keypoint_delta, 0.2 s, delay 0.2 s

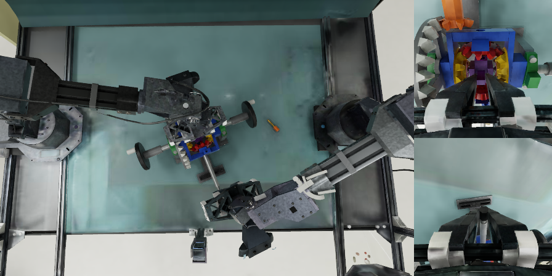R 51 687 -42, -27 96 10, -90 -21 -37, 13. L -19 676 125, 0 100 -5, 93 2 38, 11. Camera 797, 2 99 16, 100 -2 0

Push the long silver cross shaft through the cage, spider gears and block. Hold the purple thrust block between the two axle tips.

R496500509489498497513504506 L500500500489500496511500505
